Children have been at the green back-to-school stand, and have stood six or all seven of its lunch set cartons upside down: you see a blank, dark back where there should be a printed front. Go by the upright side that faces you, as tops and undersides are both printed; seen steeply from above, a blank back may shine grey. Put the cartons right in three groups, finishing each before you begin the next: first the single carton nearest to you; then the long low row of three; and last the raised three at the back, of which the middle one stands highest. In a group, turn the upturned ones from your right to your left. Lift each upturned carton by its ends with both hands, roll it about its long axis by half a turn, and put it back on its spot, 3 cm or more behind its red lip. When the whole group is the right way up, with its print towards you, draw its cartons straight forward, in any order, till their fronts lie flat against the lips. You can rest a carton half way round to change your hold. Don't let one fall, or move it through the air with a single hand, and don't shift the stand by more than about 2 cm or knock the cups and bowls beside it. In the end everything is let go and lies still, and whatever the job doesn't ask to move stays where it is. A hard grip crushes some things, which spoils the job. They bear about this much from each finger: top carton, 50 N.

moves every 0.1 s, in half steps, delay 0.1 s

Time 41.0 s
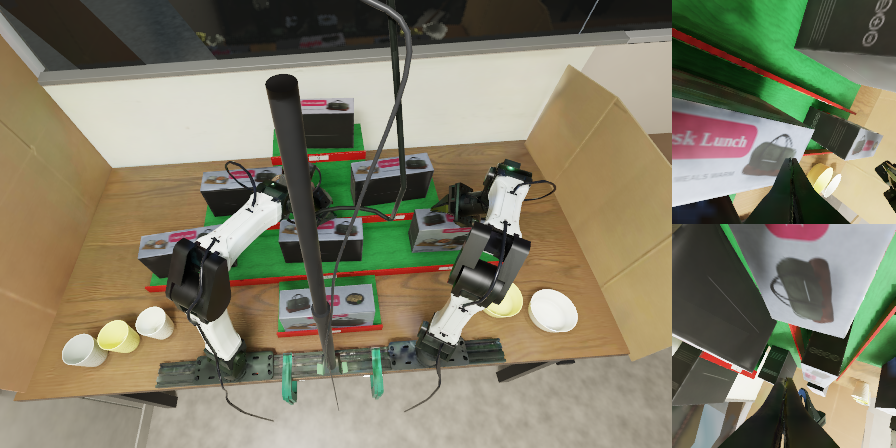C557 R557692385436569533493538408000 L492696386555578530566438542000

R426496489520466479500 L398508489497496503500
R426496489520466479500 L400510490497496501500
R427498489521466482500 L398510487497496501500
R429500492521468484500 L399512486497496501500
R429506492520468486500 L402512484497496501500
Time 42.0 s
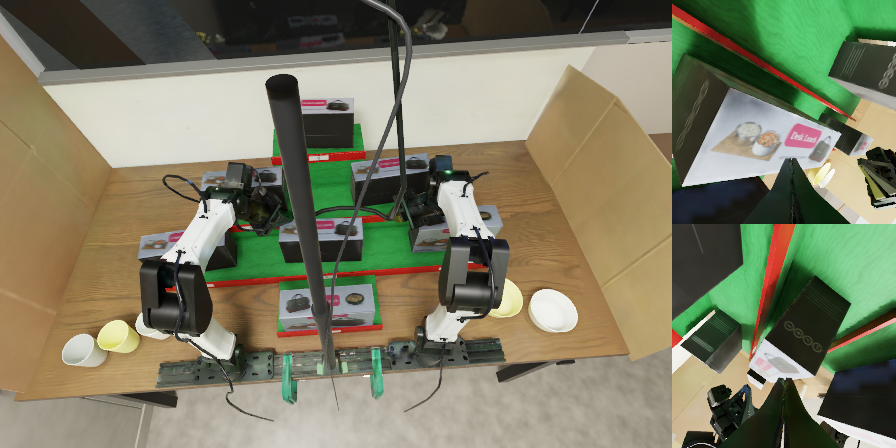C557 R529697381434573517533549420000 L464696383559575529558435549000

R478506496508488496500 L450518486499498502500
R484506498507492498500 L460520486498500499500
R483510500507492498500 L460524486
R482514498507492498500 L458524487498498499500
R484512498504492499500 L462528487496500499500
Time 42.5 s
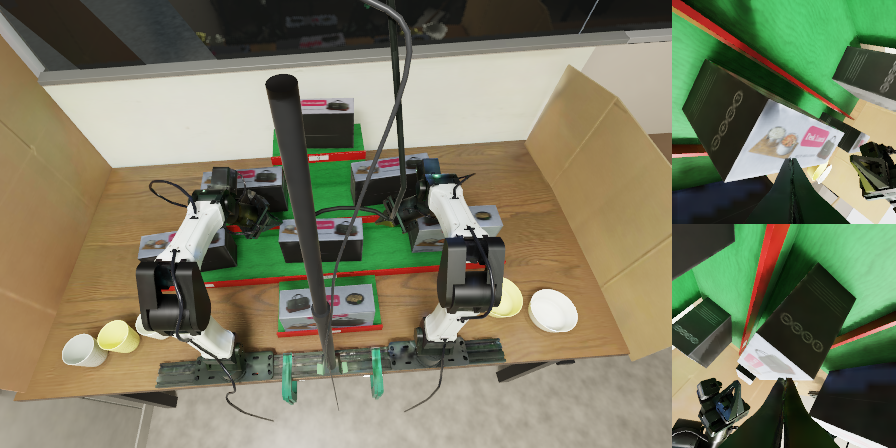C557 R522700380432573513540551424000 L457698382562573529555433549000

R487510500504494499500 L466526488
R487510502504494499500 L466526488496500499500
R487512500504494499500 L466532488
R487514500503494499500 L467534486494498500500
R491510501536462494500 L472532488493498502500
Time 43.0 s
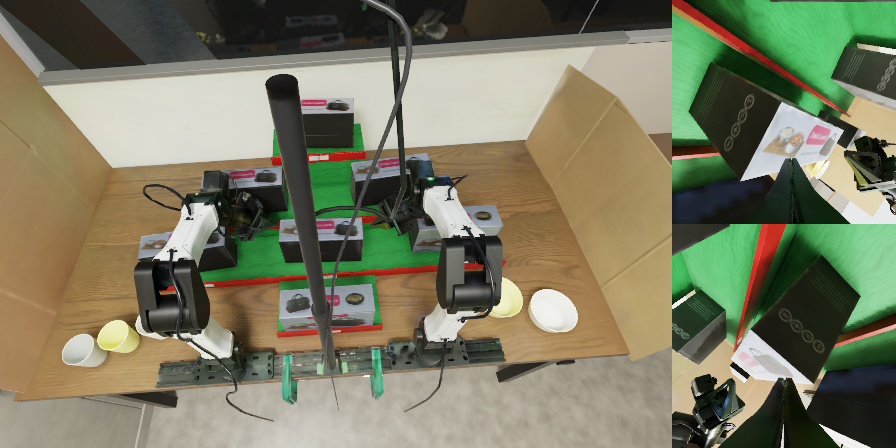C557 R520702379432572511543552426000 L454699381565570530553430548000

R497508503568428488500 L474530491492498504500
R499504504561436490500 L477528492492498504500
R499502504543458492500 L477528492492496504500
R499502504522478497500 L477530492492496506500
R499500504513488498500 L475530491492496506500
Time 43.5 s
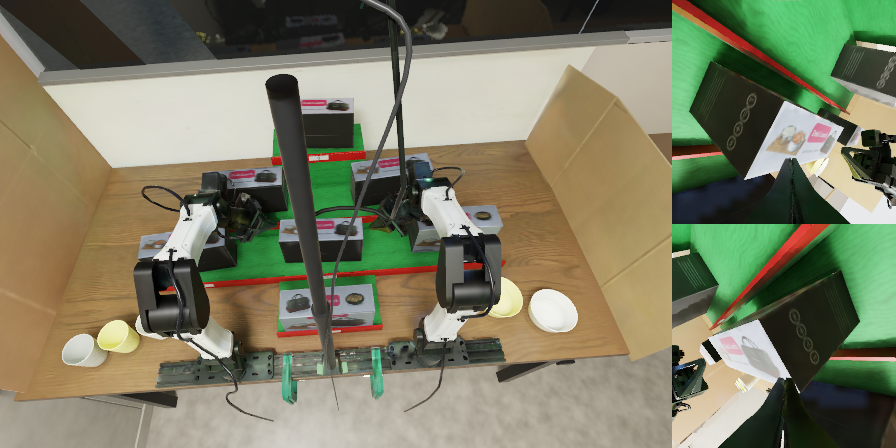C557 R519703379432573511562565456000 L454699381566569529553430547000

R501500504509494499500 L479526495492496506500
R501500504506496500500 L486520497494498504500
R501500504 L492512499
L494506498
L496502499
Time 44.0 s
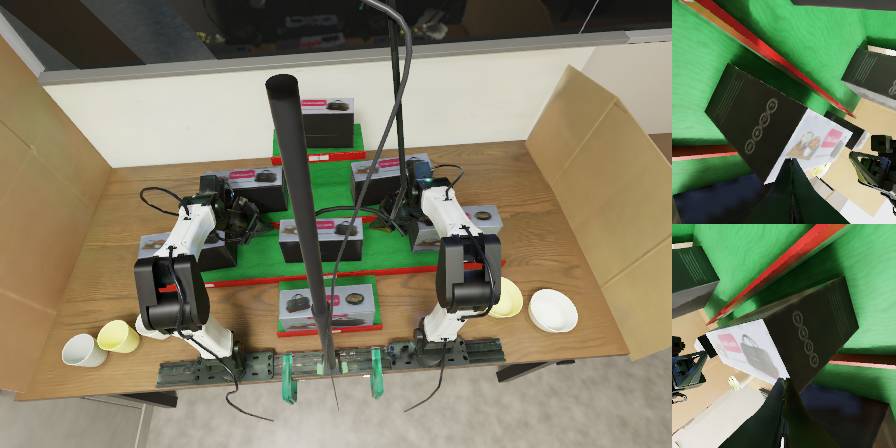C557 R519703379432572512564566461000 L451702380564571528554432550000

hold
hold
hold
R499526497497500497500 L507522498
R496552492495500496500 L511544498497502501500
R495574490494502494500 L511562498497500503500
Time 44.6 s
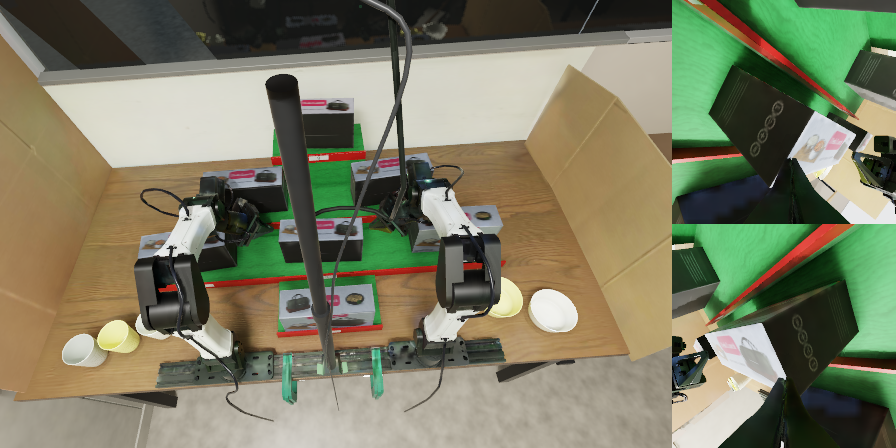C557 R519706380432572512564567462000 L451706380564572528554433550000

R494582492492504493500 L511572500
R497582497492506493500 L511576498496498505500
R499582497492508493500 L515576495494498504500
R499572496492508493500 L514564496494498504500
R499560496492506493500 L513554498
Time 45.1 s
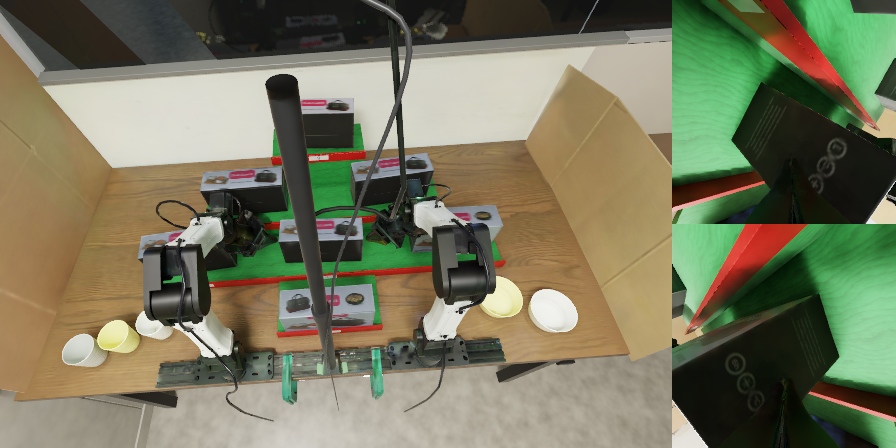C557 R518723379433574512565565461000 L451721380561574528556435551000

R481518493496500505500 L534514495500506489500
R462480489498492516500 L555478490502512477500
R445452487501486528500 L574450490505518468500
R437438486503484535500 L582436489508522460500
R439418493508484539500 L579416494514522460500
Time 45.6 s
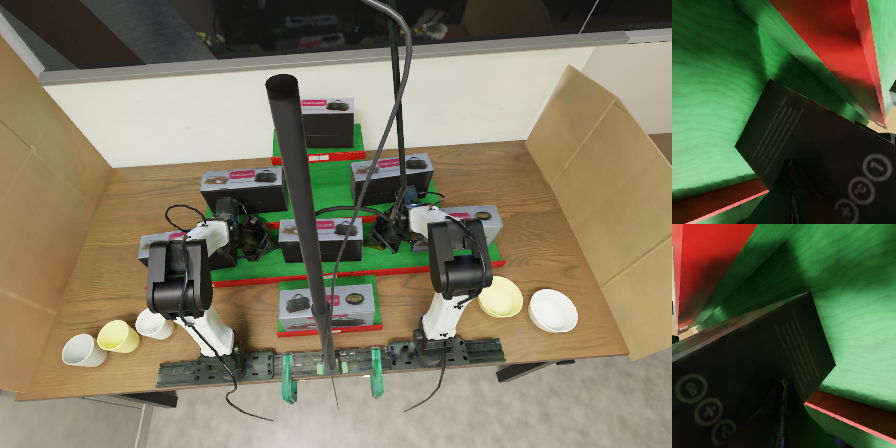C557 R516725378432572510564566461000 L454724379564573526555433550000

R437396497511484540500 L577396499519522458500
R438380484517482548500 L581378486524526451500
R438380484517482548500 L582380484524526451500
R436372471521480554500 L585372469526530444500
R439376457528478559500 L584374455534534440500
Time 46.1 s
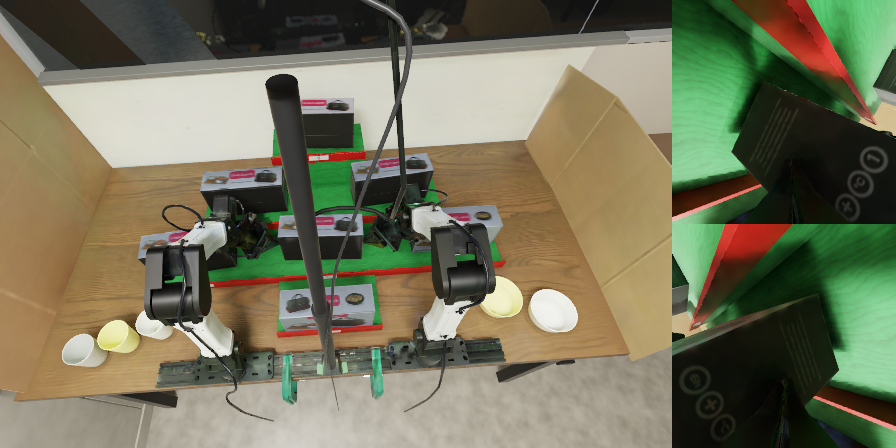C557 R516721379429569514561570463000 L454719379565570530554430547000

R439390457521476554500 L582388455531534443500
R441384452526472558500 L581384450535538442500
R445388447533468563500 L578386443542542441500
R449386435538466566500 L577384432550546437500
R452392432539462565500 L571390430549548439500
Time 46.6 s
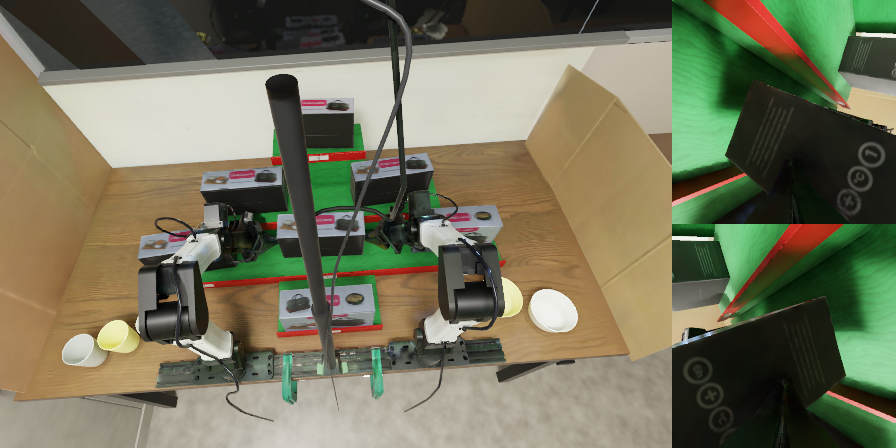C557 R516713376420554527550584480000 L455711375575553540545416528000

R456404433534460559500 L569400431545548444500
R457414434528458552500 L566410434541546451500
R456422440522460546500 L564416440532544456500
R459426443523460542500 L559420440529544459500
R460430444523460542500 L557424440533544461500
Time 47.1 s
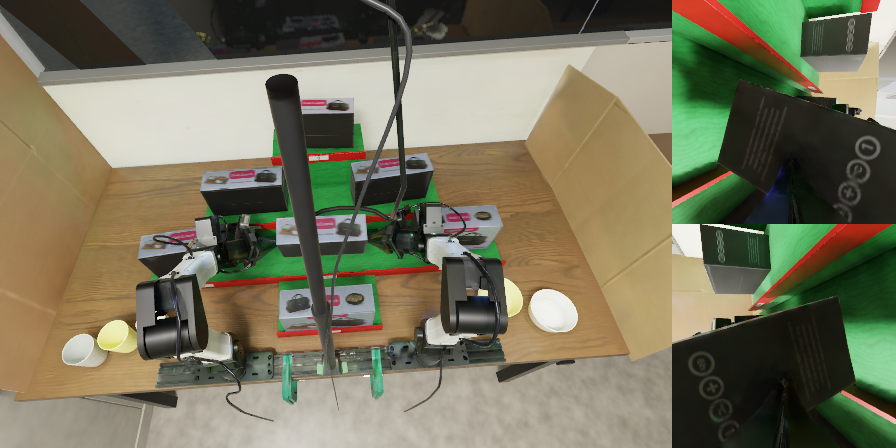C557 R517709373412537530538593496000 L456707372582537543537408510000

R464434441524460540500 L556426437535546461500
R466438441522460540500 L553428434534546463500
R467442444517462536500 L551430440528544468500
R465446449557456520500 L551432446565550489500
R463450453600450506500 L551436452606556508500
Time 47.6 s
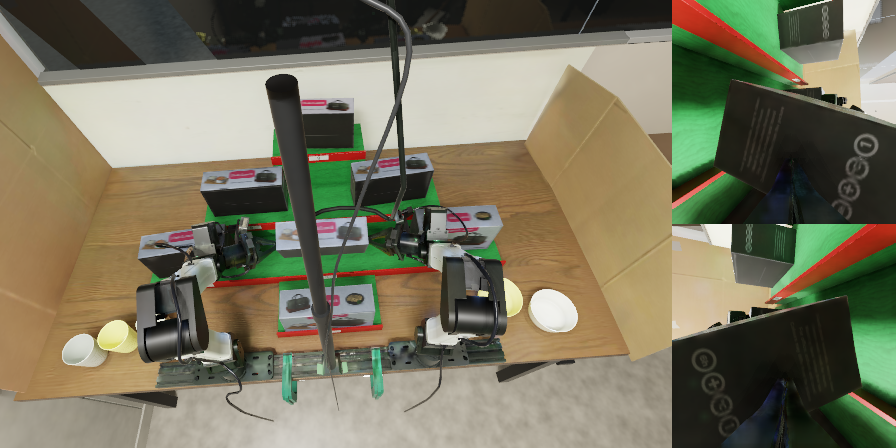C557 R517707371408526529531595511000 L456705369586527542533406493000

R465454456633444496500 L548438453638562523500
R465454456648442489500 L549442452653564530500
R465454456658440486500 L548442455662566534500
R465456456662440485500 L549440458668566536500
R466456458665440484500 L546442459669564538500
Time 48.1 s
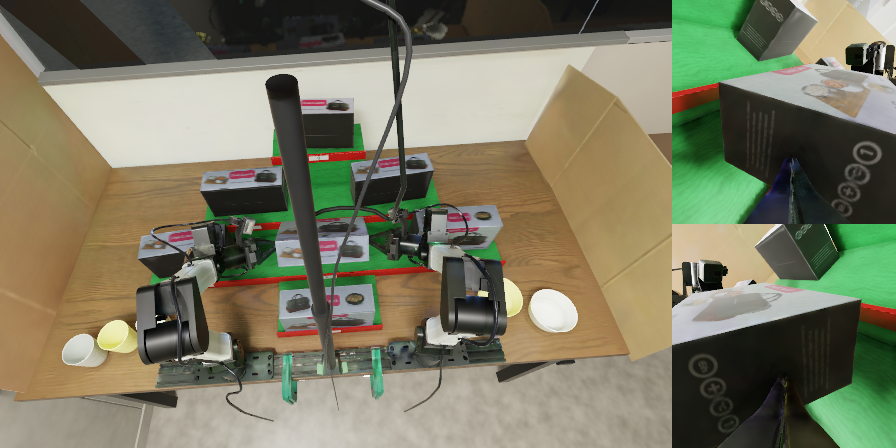C557 R517707371407525529538554575000 L457705368587525542549447431000

R465456460667442485500 L546442459669564538500
R465456460667440485500 L547444457671564539500
R466456458665440484500 L549446458670564541500
R464458458665440484500 L549446456668564540500
R464454464669440485500 L549446456668566540500
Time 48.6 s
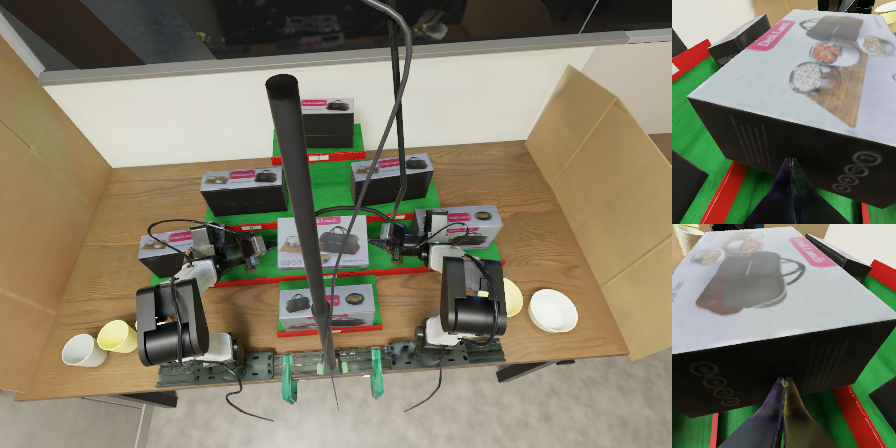C557 R517707371407524529514451586000 L456704368587524543526552418000

R464454464622448496500 L549448456624558522500
R465454462575458505500 L549448458581548505500
R465454462540464514500 L550444460548540491500
R465454462521468518500 L551446458529538485500
R465454462512470519500 L549448456517536481500
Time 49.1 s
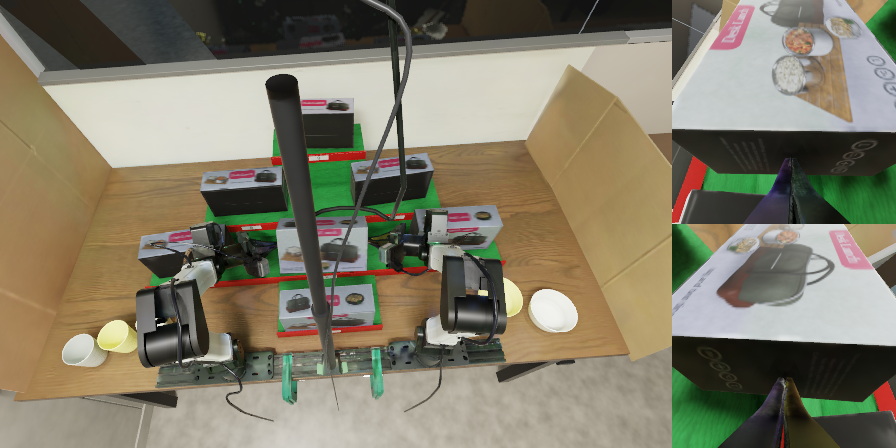C557 R517706372407523528495416554000 L456704368587524543502586448000

R465454462508470520500 L549448456514536479500
R465456462505472521500 L549446458512534479500
R464454464505472521500 L551446458512534479500
R465456462503472522500 L551444458511534476500
R465458460499472521500 L551444458510534478500
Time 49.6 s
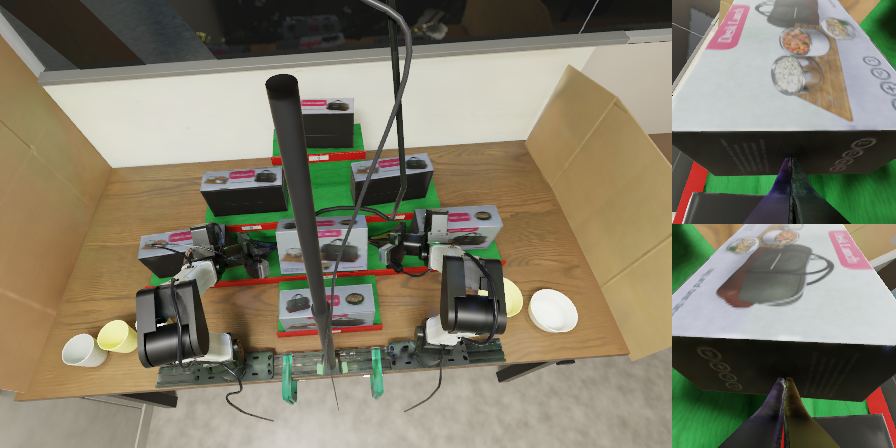C557 R517706372407523529494413550000 L456705368587524543500587451000

R465460460499472521500 L551446458508534477500
R465460460499472521500 L551446458508534477500
R465460460499472521500 L551444458511534476500
R465460460499472521500 L551444458511534476500
R465460462499472521500 L551446458510534478500
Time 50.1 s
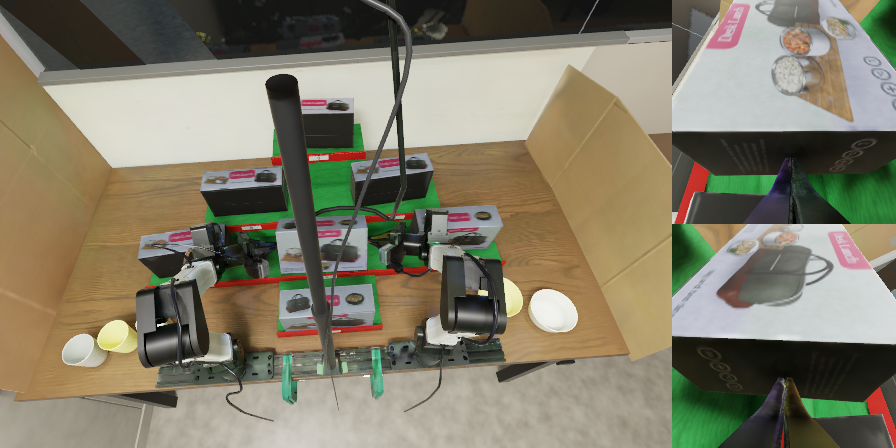C557 R517706372407522528494414550000 L456704368587524543500587451000

R465460462500472519500 L550448454506534477500
R466460463500474519500 L549448456508534477500
R466458465502474520500 L551446457511534476500
R466456465503474520500 L551446457511536476500
R466458465502474520500 L552448455506536477500
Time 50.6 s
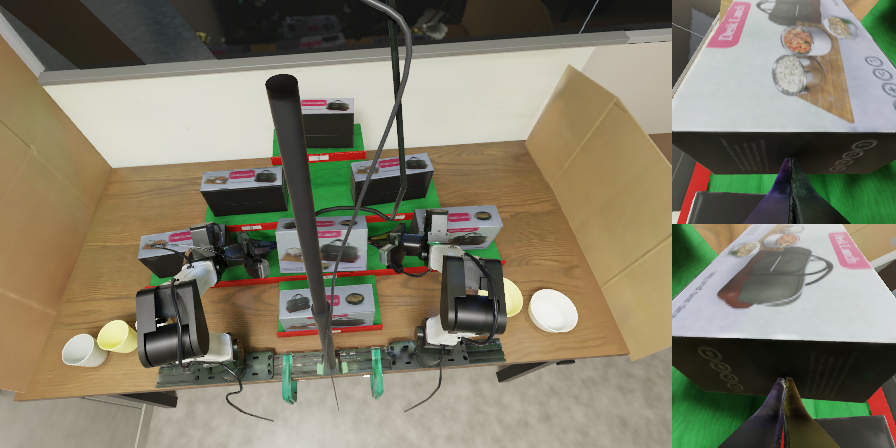C557 R517706372407522528494413550000 L456704368587524543500588452000

R465460462499474521500 L551448457506534477500
R465460460497472520500 L550442460511534476500
R466464458495472520500 L550442460511534476500
R465462460500472519500 L551446458508534477500
R465456467504474518500 L551444457509536475500
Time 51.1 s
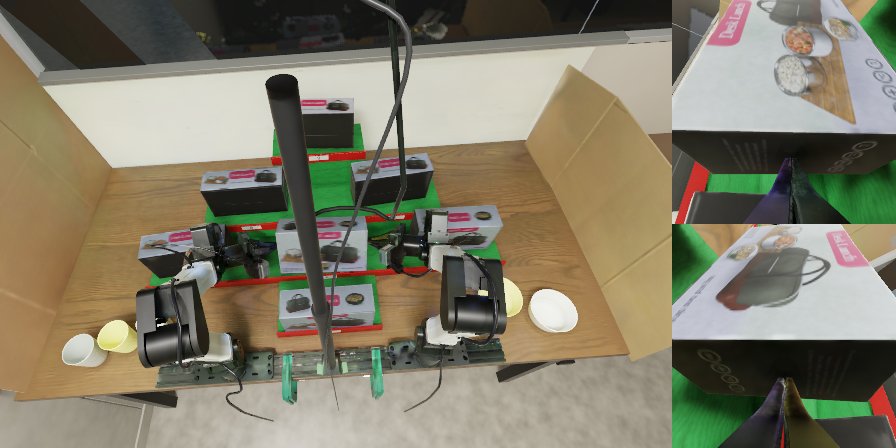C557 R517706371407523528495414552000 L456705368587524543500587451000

R465456467503474520500 L551444457509536475500
R458468470514474514500 L558458463517534483500
R447480471520476509500 L564472469526534488500
R443494476524480504500 L564486474530530494500
R440504477523482502500 L569498471525530494500
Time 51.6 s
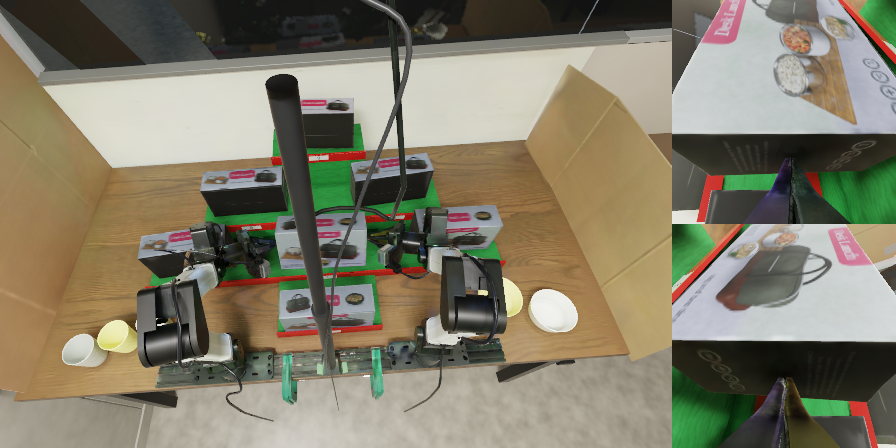C557 R516705375408521534492407535000 L455705372584523549495594465000

R441508481521482501500 L572500470523530495500
R441510486522482499500 L576502472523532495500
R440514483523480500500 L578506470527534497500
R439518481528480499500 L580512467529536497500
R436530471526476499500 L582522461524538498500
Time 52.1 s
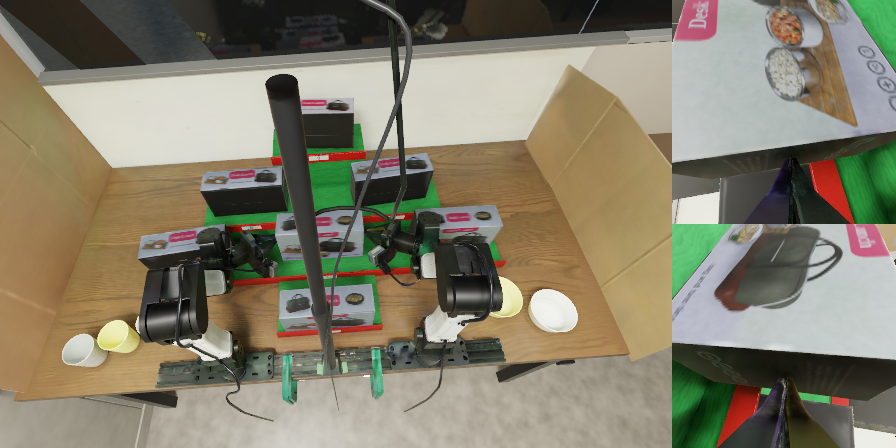C557 R515710383415520549485402513000 L454712379574521563485598486000

R437534463522474499500 L582526455520540497500
R435532456517470500500 L582524453518542498500
R437516450509466503500 L584506449513546494500
R439508451502466505500 L581498450509546493500
R443502452502466507500 L579490451507544492500
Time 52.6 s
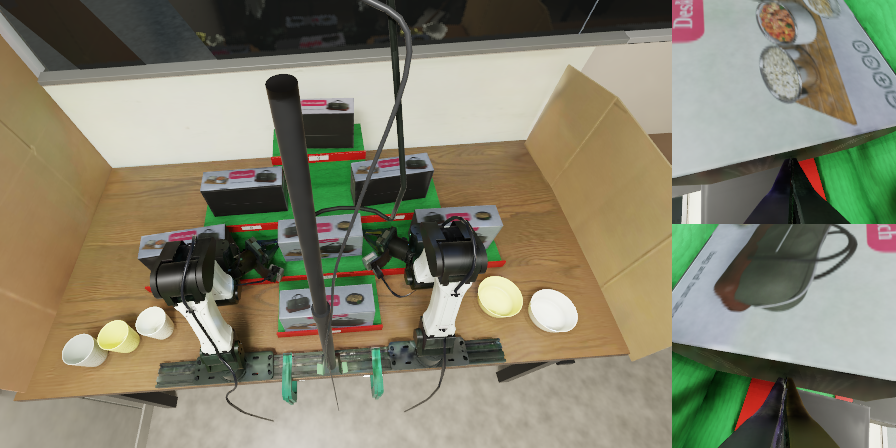C557 R515718385420519557479402504000 L454720380570520569479598492000

R445502453500466506500 L576492453505544491500
R445502453500466506500 L574492452505542491500
R446500454500466506500 L572496453503540491500
R446502454500468506500 L569500454499538491500
R448508454498470506500 L567506456496538492500
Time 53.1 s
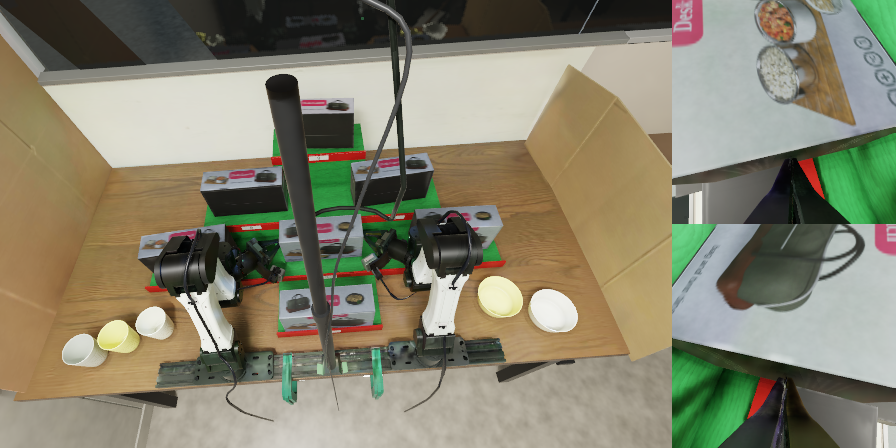C557 R516721386422519559478402503000 L454721381569518570478598496000

R450510455495470507500 L567506456496538492500
R449508452494468506500 L567506454494538492500
R449508452492468506500 L567504454494538492500
R449506452490468505500 L567502454494538492500
R449506452492468506500 L567502454494538492500
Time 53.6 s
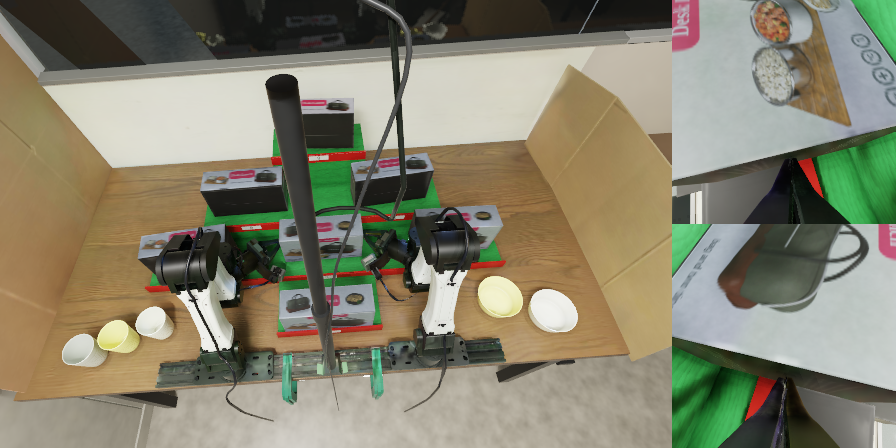C557 R516721386422518560478402500000 L454722381569518570478597497000

R449504452492468506500 L567502454494538492500
R449506452492468506500 L567502454495538490500
R449506452492468506500 L567502454495538490500
R449506452491468507500 L568502452493538491500
R449504452491468507500 L568502452493538491500
R450506450491468507500 L567500454493538491500
R450504450489468507500 L568500452493540491500
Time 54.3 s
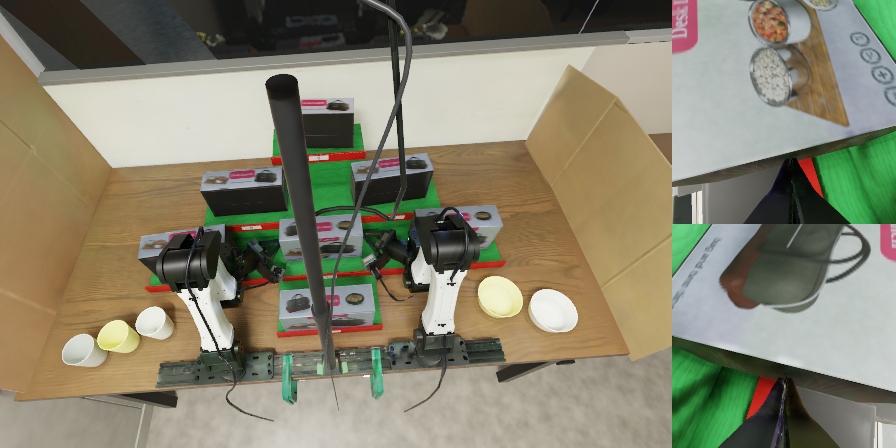C557 R516721386422518560478403500000 L454722381568517571478597498000

R450506450489468507500 L567498454495538490500
R450504450491468507500 L567496454495540490500
R450504450491468507500 L568498452495540490500
R450504450491468507500 L568496452495540490500
R469508472490482503500 L544500471496526494500
R492510493492494499500 L521502488496512499500
R511512512492508497500 L500504506499500502500
R529508532498520495500 L479502524502488505500
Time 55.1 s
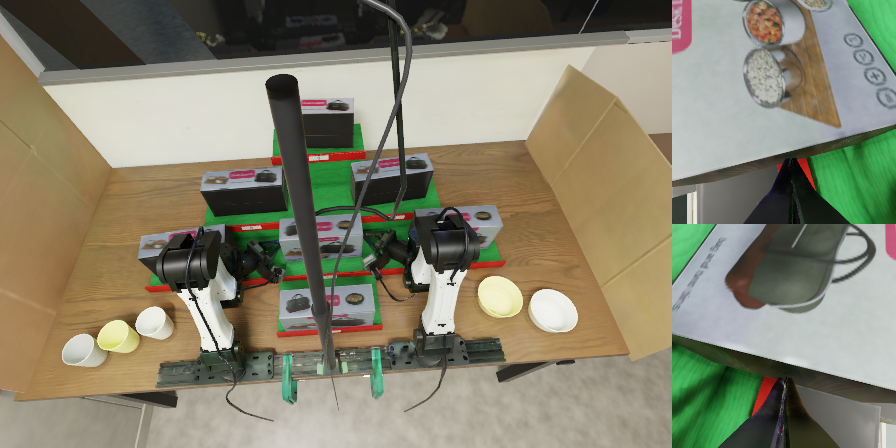C557 R516723386423521560477403504000 L454724381568520571477597494000

R531472532502522494500 L473478512496486499500
R530444530504522495500 L469456498488486492500
R521404531514518496500 L463424489491486488500
R513392530517516495500 L461412484490486486500
R508396524510516495500 L464416483488486485500
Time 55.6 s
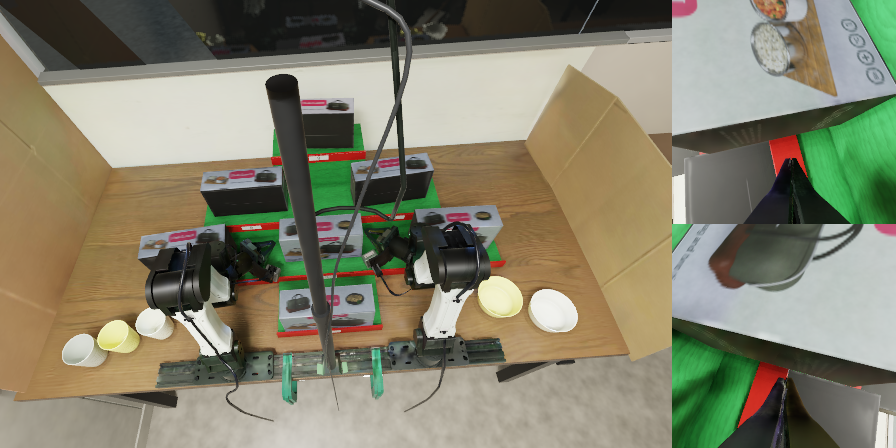C557 R519717387428526564474404509000 L447720379561529574480596479000

R506388525513516494500 L467414486493488485500
R491380525515514493500 L464412487493486483500
R482382521513512492500 L460410488491484482500
R466392518512508491500 L455406490492484480500
R454400516512504491500 L450406491494484481500
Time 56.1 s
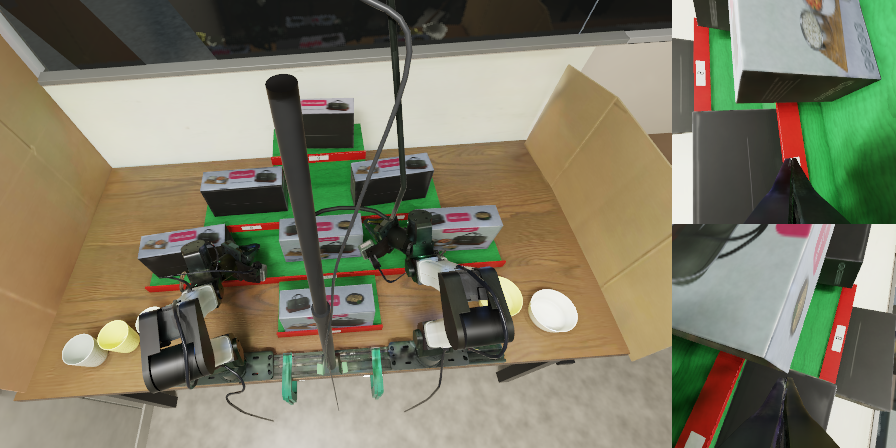C557 R515702386431531566469406512000 L437711371553537576494591460000

R442424515507502492500 L446412491494482481500
R436442518505502491500 L446414491496482482500
R433450517505502491500 L443424495497482480500
R431456516505502493500 L439432498495482479500
R429464515503502492500 L437436499495484477500
